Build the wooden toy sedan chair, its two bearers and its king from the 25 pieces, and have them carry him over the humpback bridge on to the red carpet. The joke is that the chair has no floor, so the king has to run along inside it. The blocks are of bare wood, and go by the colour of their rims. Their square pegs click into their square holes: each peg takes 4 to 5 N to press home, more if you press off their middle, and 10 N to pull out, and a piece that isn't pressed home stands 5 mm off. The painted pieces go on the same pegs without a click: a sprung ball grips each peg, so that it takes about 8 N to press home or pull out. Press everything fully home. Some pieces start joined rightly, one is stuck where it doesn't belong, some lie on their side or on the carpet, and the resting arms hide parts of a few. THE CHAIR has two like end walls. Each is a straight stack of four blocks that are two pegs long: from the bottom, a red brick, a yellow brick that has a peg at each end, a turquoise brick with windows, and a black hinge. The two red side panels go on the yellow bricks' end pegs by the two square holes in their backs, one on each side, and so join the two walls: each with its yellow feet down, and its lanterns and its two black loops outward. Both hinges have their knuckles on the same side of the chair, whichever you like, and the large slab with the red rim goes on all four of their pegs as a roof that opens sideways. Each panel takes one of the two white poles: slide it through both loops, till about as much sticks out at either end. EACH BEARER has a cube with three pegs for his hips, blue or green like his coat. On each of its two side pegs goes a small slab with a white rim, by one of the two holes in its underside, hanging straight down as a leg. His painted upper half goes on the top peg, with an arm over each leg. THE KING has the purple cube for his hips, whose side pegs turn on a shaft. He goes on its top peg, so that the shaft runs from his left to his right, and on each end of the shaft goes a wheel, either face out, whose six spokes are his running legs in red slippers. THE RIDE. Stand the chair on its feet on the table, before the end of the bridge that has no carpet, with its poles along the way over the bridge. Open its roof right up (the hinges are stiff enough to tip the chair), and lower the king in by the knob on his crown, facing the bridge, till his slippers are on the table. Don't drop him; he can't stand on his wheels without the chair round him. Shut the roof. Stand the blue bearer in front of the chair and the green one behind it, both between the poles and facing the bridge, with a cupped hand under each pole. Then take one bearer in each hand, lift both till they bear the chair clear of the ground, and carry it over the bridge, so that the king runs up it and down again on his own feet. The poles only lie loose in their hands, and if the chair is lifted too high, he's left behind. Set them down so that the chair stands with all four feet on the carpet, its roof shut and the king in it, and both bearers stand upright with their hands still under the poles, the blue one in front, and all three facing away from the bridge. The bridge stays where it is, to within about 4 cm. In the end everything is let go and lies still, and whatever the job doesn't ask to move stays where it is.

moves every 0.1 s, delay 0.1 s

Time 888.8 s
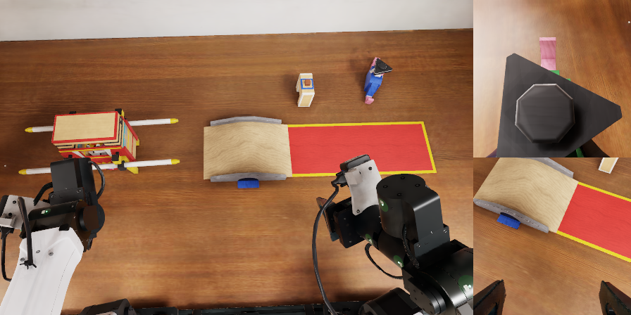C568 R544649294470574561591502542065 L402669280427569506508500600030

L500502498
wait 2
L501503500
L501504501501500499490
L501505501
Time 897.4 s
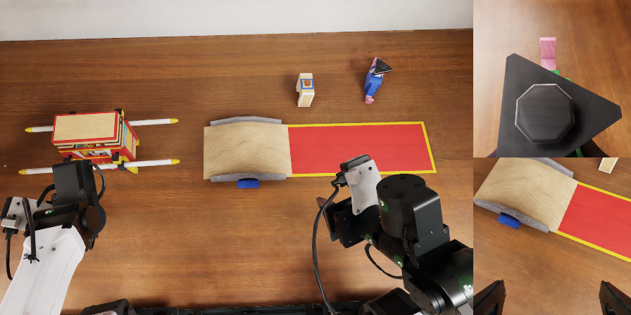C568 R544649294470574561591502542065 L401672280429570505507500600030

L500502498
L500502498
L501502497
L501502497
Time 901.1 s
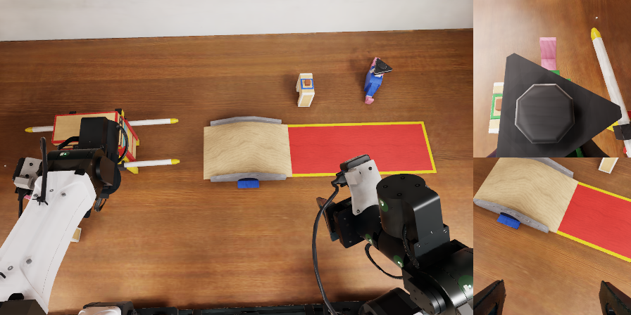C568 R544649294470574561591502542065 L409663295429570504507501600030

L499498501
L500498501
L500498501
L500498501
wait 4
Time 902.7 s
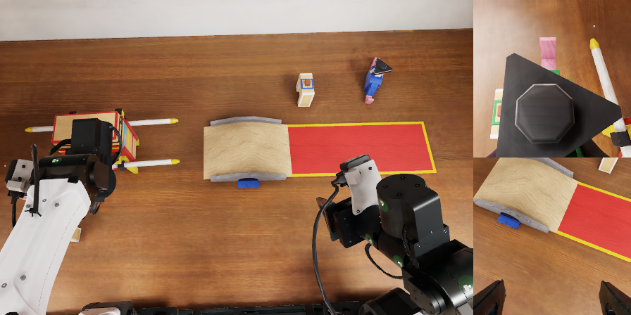C568 R544649294470574561591502542065 L407660293428569506507498600030

L488507470496500499490
L488507472497500499490
L490508474497501499490
L493510475496501498490
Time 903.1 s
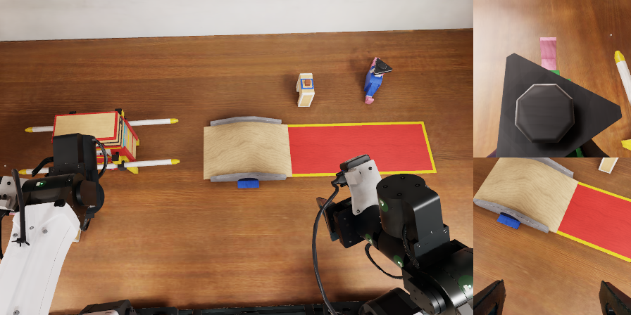C568 R544649294470574561591502542065 L403660285427568505504498600030

L496516481496502498490
L499520487497502498490
L501519490496502497490
L501518491496501497490
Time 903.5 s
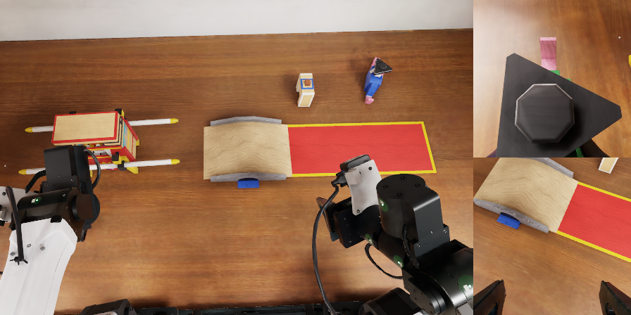C568 R544649294470574561591502542065 L401662282426567505505498600030

L501518492498500497490
L501518491497500497490
L501519491496500497490
L501519492497500497490
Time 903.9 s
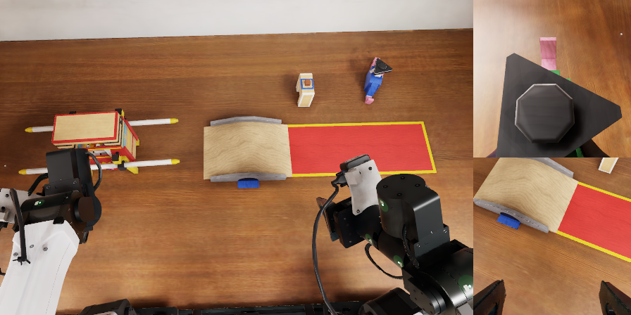C568 R544649294470574561591502542065 L401664282426567505505498600030

L501520491496500497490
L501519490496500497490
L501518490496500497490
L501517491496500497490
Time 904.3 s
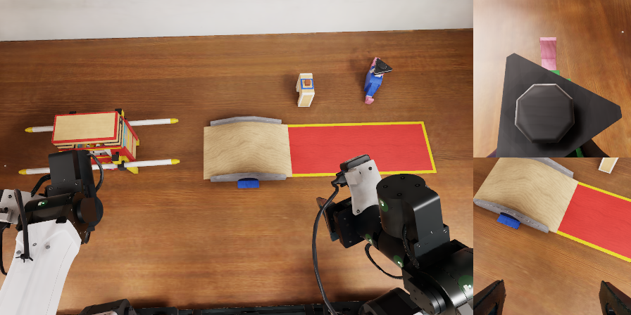C568 R544649294470574561591502542065 L401665282426567505505498600030

L501515491496500497490
L501514491496501497490
L501513491497500497490
L502513491497500497490
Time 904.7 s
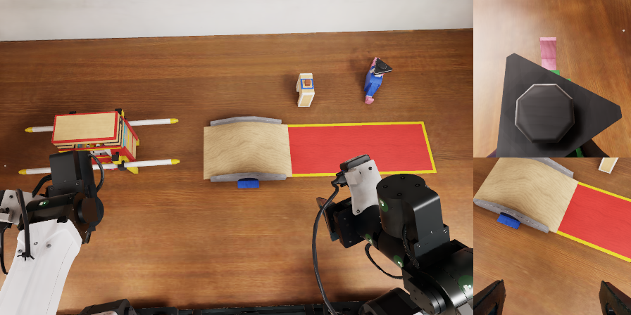C568 R544649294470574561591502542065 L401666282426567505505498600030

L502513491497500497490
L501513491497500497490
L501513491497500497490
L501513491497500497490
L502512491497500497490
L502512491497500497490
L502509493497501498490
L501508494
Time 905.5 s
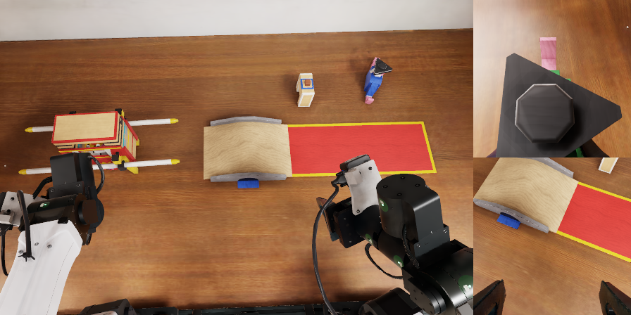C568 R544649294470574561591502542065 L401668281427568505505499600030

L501508494
L501507494
L501507494
L501506495
L501506495
L501506495
L501506495
L501506495
L501506495
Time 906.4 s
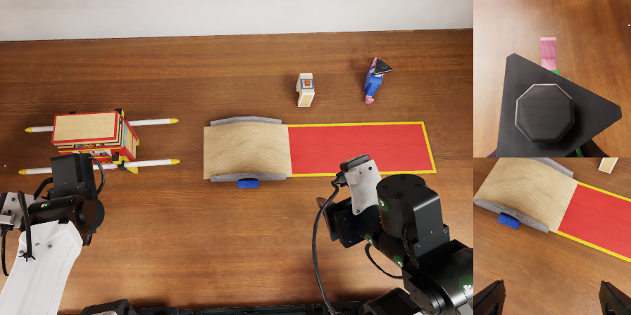C568 R544649294470574561591502542065 L401668281427568504506500600030

L500505496
L500502498
hold
hold
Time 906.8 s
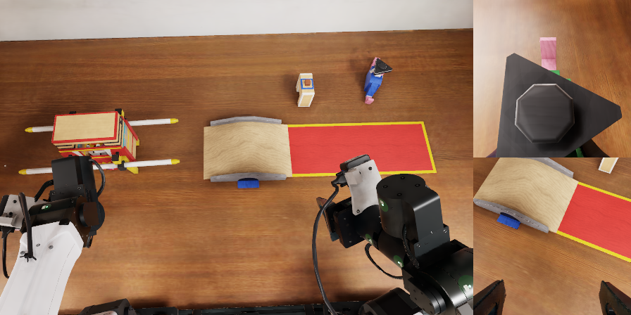C568 R544649294470574561591502542065 L402669280428569503506502600030

hold
L500502500502499499490
L501503501
L501504500
L501504500
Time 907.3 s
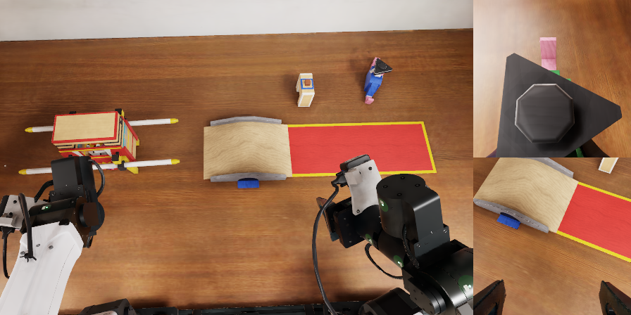C568 R544649294470574561591502542065 L402670280428570504506501600030

L501503500
hold
hold
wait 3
L500502501
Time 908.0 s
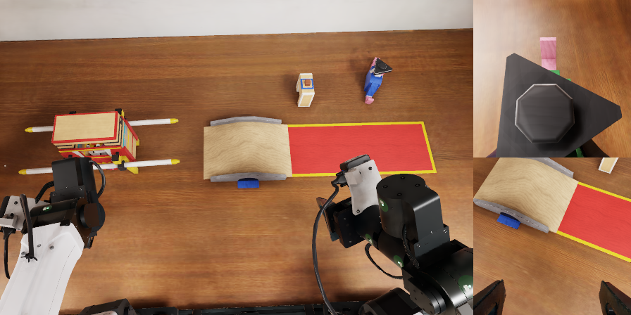C568 R544649294470574561591502542065 L402671280428570504506500600030

L500503501
L501503500
L501504499
L501503500
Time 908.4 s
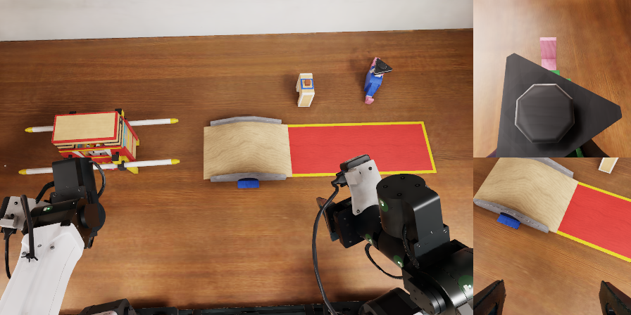C568 R544649294470574561591502542065 L402671280428570504505499600030

L501502500
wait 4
L500502500
L500503500
L500503501
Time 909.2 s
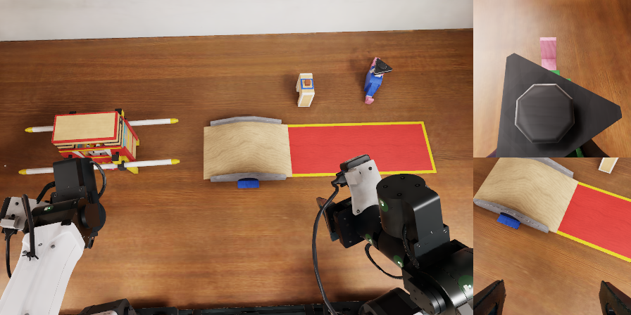C568 R544649294470574561591502542065 L402672280428570504505500600030

L500504500
L500504500
L500503500
L501504500
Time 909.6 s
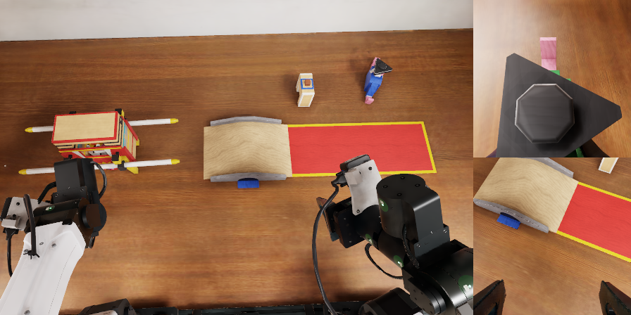C568 R544649294470574561591502542065 L402672280428570504505499600030

L501505499
L501505499
L500503499
hold
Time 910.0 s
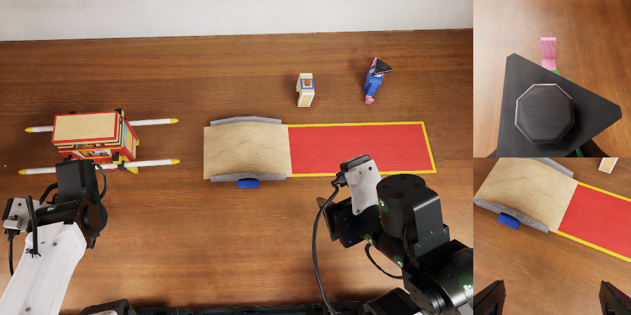C568 R544649294470574561591502542065 L402673280428570503505500600030

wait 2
L503506500498502498490
L505510498498502496490
L507513496497502494490
L509516495496502492490
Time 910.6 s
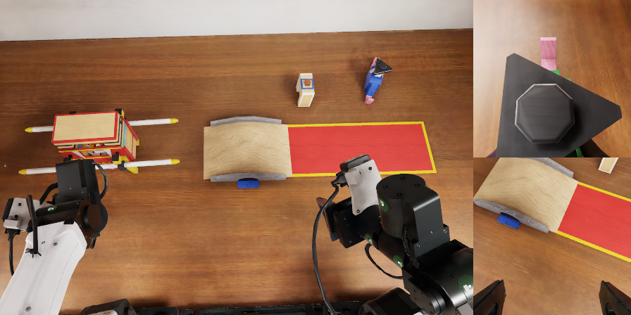C568 R544649294470574561591502542065 L402674280428569504505499600030

L514522493495503489490
L518528491493504486490
L522534488492504483490
L525536487492504481490
L524534488493504481490
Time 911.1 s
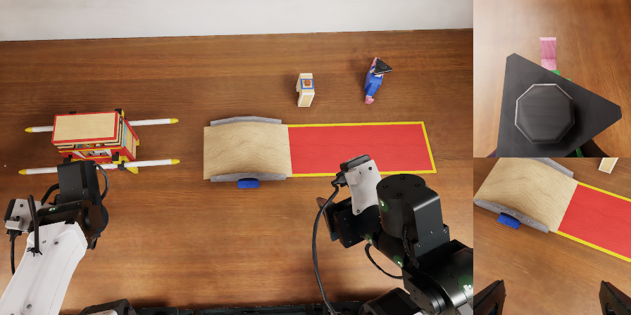C568 R544649294470574561591502542065 L402675280429570503505501600030

L524534488493504481490
L516523493495503487490
L509513498498502493490
L505507500499502496490
L502502500499501498490
L502502500
L503503501
L503503501
L503503501
L503503501
L503503501
L503503501
L503503501
L502502500
L502502501
L502502501
L502502501
L502502501
L502502501
L502502501
L502502501
L502502501
L502502501
L502501501
L502499501
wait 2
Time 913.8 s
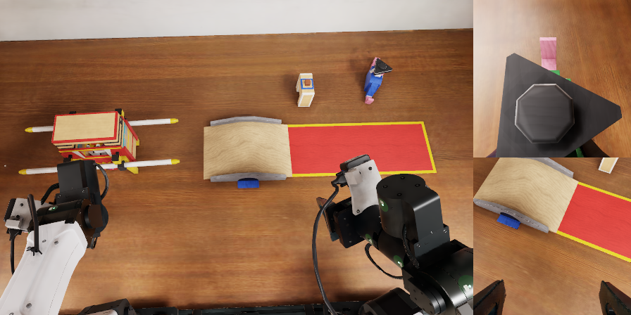C568 R544649294470574561591502542065 L402675280429571503505501600030

hold
hold
hold
hold
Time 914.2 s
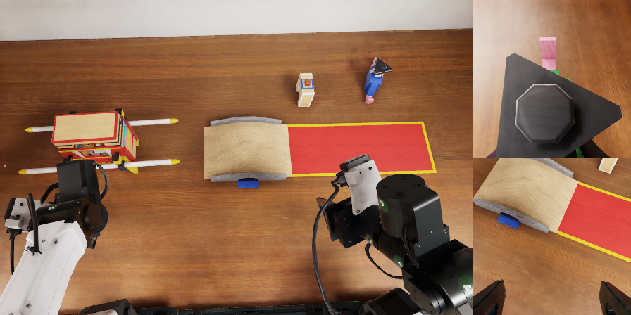C568 R544649294470574561591502542065 L402675280430571503506501600030

hold
R498495515498502500488
R496489530497505500488
R494483555496509500494
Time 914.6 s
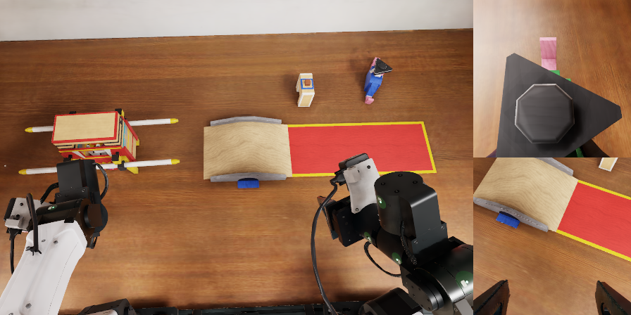C568 R544649296472576559591502541057 L402675280430571503506501600030

R493479570497511500500
R495487578497513500500
R497494580498513500500
R502505579498514500500
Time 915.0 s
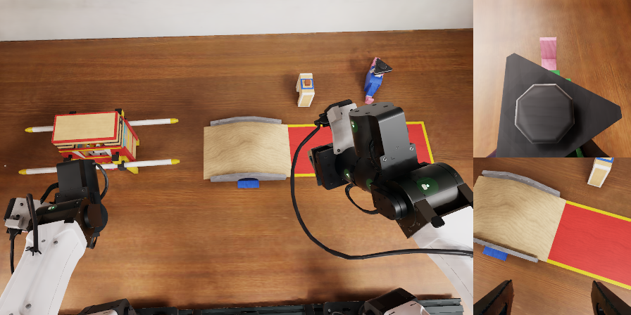C568 R540648318478581555595503532054 L402675280430571503506501600030

R504513579497514499500
R507522576497513499500
R509527574498513499500
R512534567498512499500
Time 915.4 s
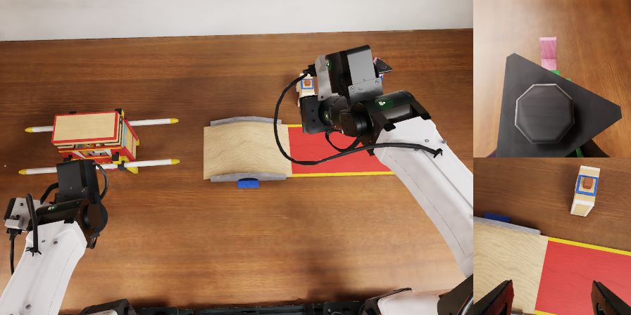C568 R539655343486584552598503520054 L402675280430571503506501600030

R513537563499512499500
R513536553499510499500
R512533545499509500500
R510524533500507500500
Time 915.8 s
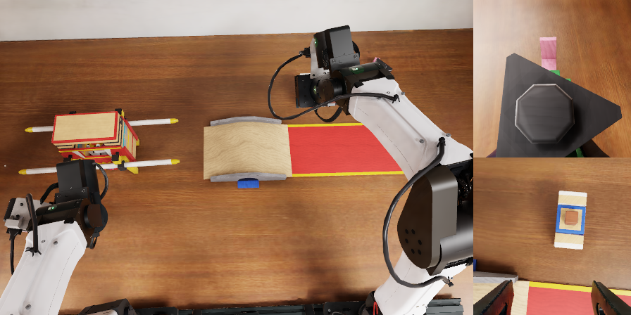C568 R542670362492587549599503511054 L402675280430571503506501600030

R509517527501506500500
R507510519502504500500
R506505515502503500500
R506501510502503499500
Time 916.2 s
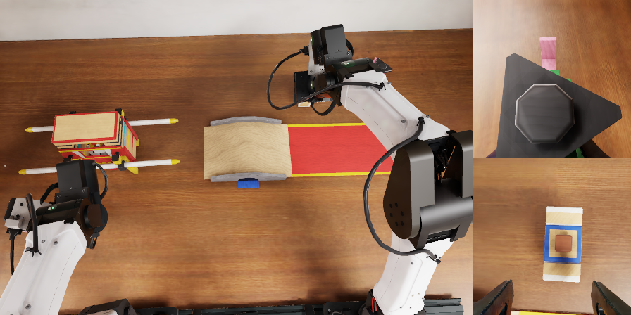C568 R543677368494587549600503507054 L402675280430571503506501600030

R505499509502503499500
R505499509502502499500
R504499508
R504499508
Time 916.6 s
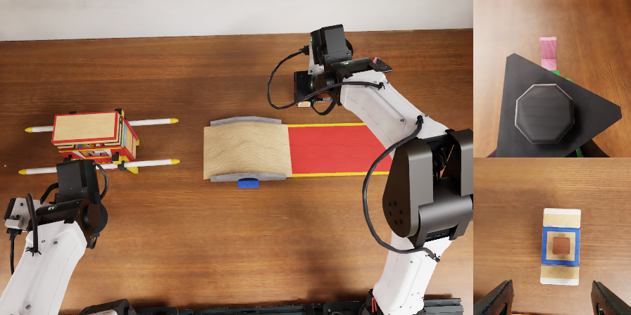C568 R543677368494587549600503507054 L402675280430571503506501600030

R504499508
R504499508
R504499508
R504500507
R504500507
R504500507
R504500507
R504500507
R504500507
R504500506
R504500504
R503499502
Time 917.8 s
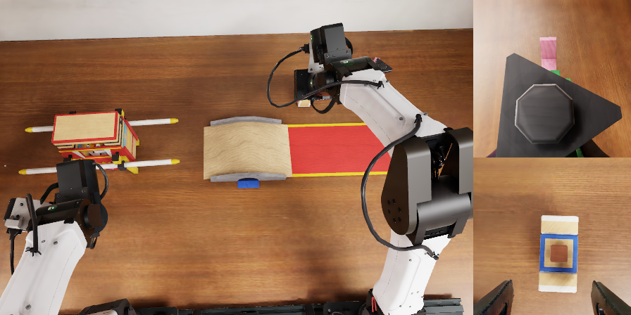C568 R544677370495587550600502506054 L402675280430571503506501600030

R502499502
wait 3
R501508507500502501500
R501515511
R501516509499503500500
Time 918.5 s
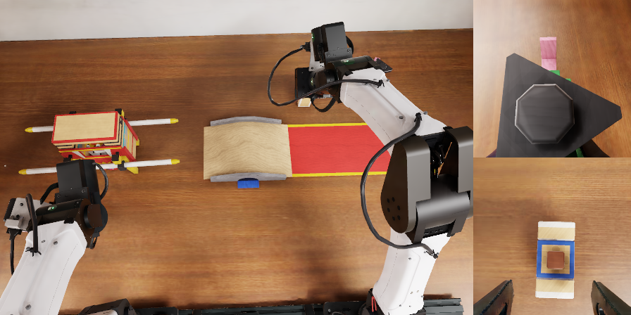C568 R544678372495586551600503505054 L402675280430572503506501600030

R501516506
R500511507
R499509508
R500508505
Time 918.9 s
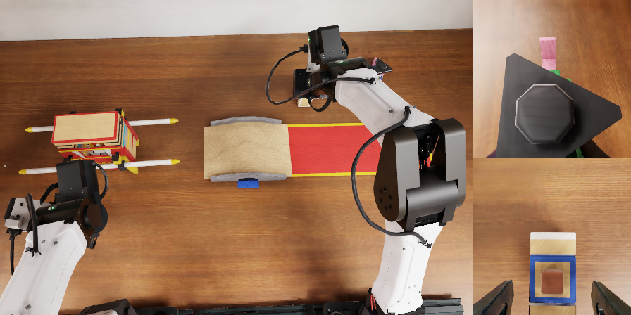C568 R544683374497587550600502503054 L402675280430572503506501600030

R500507504
R500507504
R500507505
R500506503
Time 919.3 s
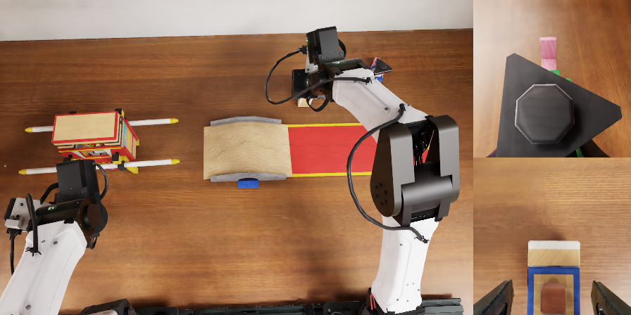C568 R544686376497587550600502503054 L402675280430572503506501600030

R501505503
R501504503
R500502503
R500502501
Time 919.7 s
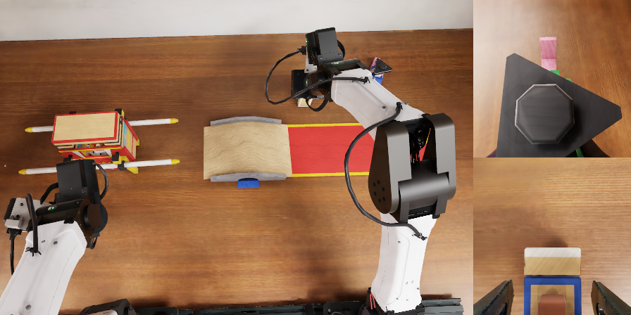C568 R544687377497587550600502503054 L402675280430572503506501600030

hold
hold
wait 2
R500501500500500500460
R500501500500500500460
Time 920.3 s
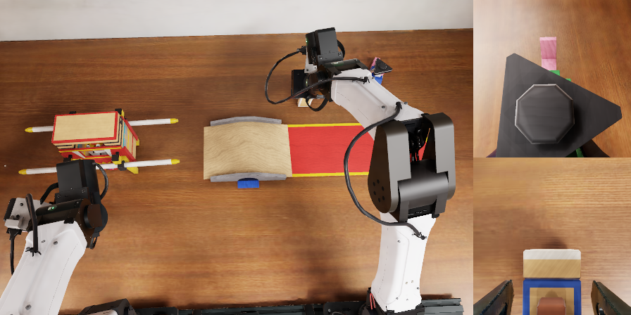C568 R544687377497587550600502502044 L402675280430572503506501600030

R500501500500500500467
R500501500500500500470
R500501500500500500470
R500501499500500500470
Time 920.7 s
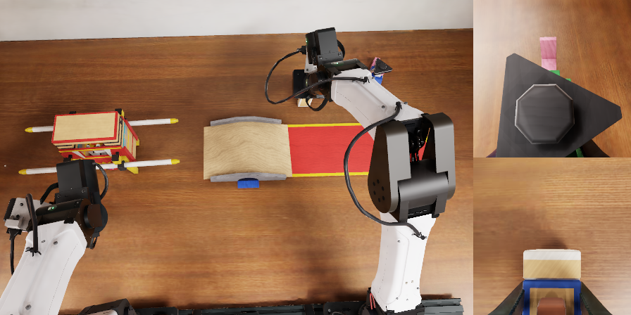C568 R544687377497586550600502502031 L402675280430572503506501600030

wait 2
R500501498
R500501498
R500501498
R500501498
R500501498
R500501498
R500501498
R500501498
R500501498
R500501498
R500501498
R500487492498502501490
R499474486497505501490
